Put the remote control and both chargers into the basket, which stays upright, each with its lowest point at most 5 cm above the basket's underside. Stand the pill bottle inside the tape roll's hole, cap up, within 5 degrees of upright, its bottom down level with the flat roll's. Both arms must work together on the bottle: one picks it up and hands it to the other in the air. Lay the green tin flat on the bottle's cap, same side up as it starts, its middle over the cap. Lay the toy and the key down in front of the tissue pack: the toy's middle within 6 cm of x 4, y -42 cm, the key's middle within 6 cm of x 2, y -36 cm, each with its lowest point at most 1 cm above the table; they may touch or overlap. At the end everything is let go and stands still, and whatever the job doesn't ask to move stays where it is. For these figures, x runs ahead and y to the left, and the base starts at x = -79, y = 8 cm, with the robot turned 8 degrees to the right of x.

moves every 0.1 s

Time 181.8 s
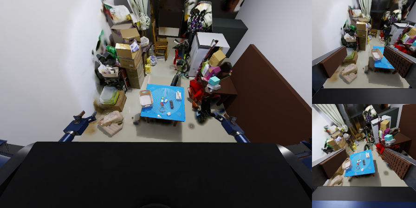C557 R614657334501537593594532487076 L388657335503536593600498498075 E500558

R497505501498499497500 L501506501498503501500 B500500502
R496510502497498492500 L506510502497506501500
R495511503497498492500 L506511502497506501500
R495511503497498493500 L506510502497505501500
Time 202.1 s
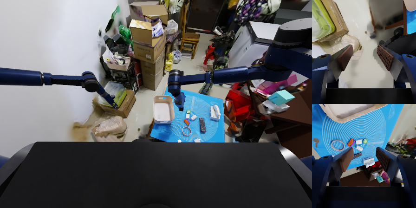C557 R559665358539588528521462590051 L419677359509600503579495439054 E500558

hold
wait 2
R501506498499502502500
R504521494496505505500
R509539490493510509500
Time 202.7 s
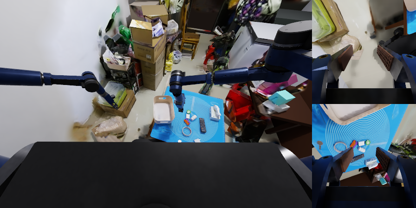C557 R559672356534591522528467590051 L419677359509600503579495439054 E500558

R513552486492515512500
R518559484492519514500
R523562484493522515500
R529561486494524514500
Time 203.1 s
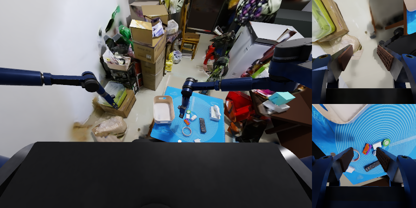C557 R566697350516599504559487580051 L419677359509600503579495439054 E500558

R534556489496525513500
R537548493499524511500
R536539496500520508500
R531529497500515505500
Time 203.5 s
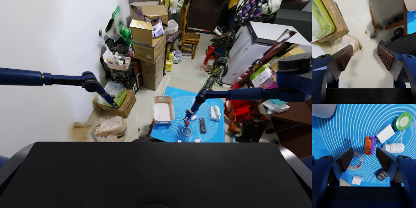C557 R579716348500600500582500557051 L419677359509600503579495439054 E500558

R521517498500509502500
R509506499500504500500
hold
hold
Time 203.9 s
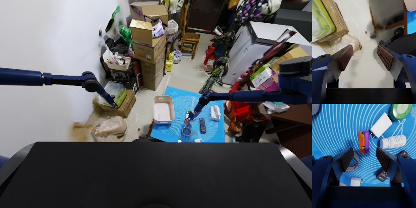C557 R584719348500600500586500551051 L419677359509600503579495439054 E500558

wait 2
R499506500500500500505
R499512500500500500505
R498514499
R498514498
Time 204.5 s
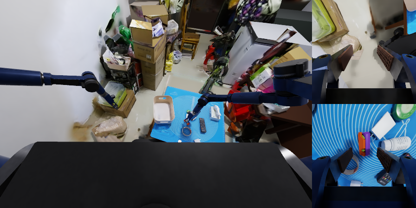C557 R583723349500600500586500551054 L419677359509600503579495439054 E500558

R498510498
R499510499
R500513500
R500514499
